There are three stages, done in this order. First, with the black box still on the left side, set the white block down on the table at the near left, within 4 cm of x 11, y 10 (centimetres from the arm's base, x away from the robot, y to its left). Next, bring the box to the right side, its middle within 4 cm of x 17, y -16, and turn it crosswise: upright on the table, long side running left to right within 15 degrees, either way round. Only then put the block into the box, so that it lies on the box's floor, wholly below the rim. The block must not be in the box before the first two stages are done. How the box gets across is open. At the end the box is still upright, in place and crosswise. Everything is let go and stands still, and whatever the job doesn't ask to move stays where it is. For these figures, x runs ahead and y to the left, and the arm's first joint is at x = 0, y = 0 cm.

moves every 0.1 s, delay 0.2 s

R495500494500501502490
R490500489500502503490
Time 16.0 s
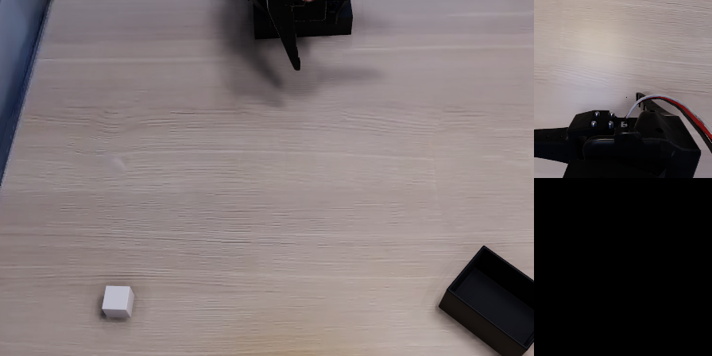C558 R511617352502591460400499493114

R483500482500504505482
R479498475498504506487
R475498471498505505481
R473498468498505505487
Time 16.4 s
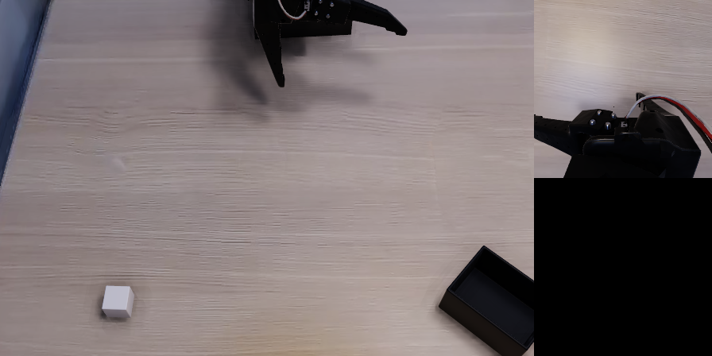C558 R506618345494591459400492495095

R469498465498505505482
R467498462498504505488
R464498458498505504482
R462498455497505503487
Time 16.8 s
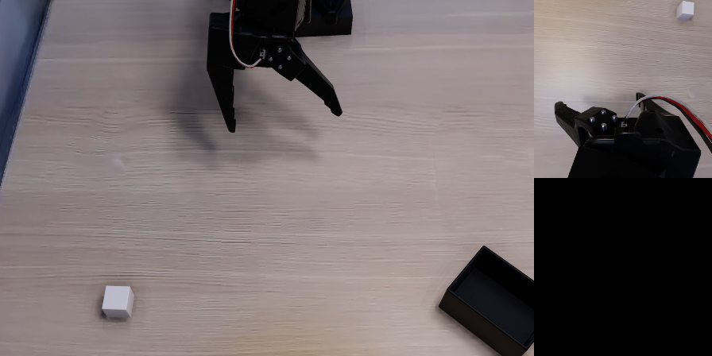C558 R495618332487590458401485500077

R464499458497504503482
R467499462497504503488
R470500467497504502482
R473502470498503502487
